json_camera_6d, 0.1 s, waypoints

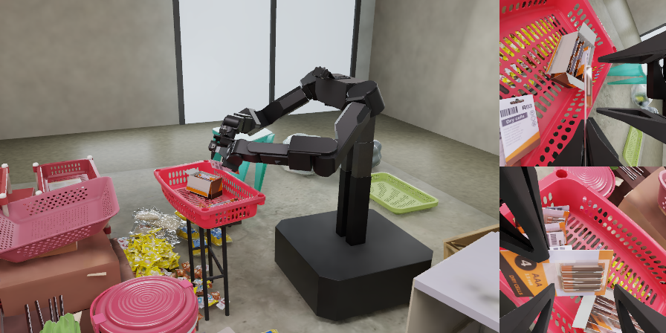R -124 -30 1855, -31 91 -26, -94 -26 21, 62. L -92 -11 1803, -34 30 89, 30 -86 40, 2. Camera 797, 0 -94 -34
{"right": {"position": [-0.124, -0.030, 1.855], "rotation": [-0.119, -0.311, -0.943, -0.943, -0.263, 0.206], "gripper": 0.062}, "left": {"position": [-0.092, -0.011, 1.803], "rotation": [-0.890, -0.406, -0.209, 0.300, -0.865, 0.403], "gripper": 0.002}}

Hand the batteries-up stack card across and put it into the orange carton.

{"right": {"position": [-0.128, -0.058, 1.904], "rotation": [-0.194, -0.330, -0.924, -0.932, -0.232, 0.278], "gripper": 0.063}, "left": {"position": [-0.113, -0.038, 1.840], "rotation": [-0.870, -0.474, -0.140, 0.363, -0.805, 0.469], "gripper": 0.000}}
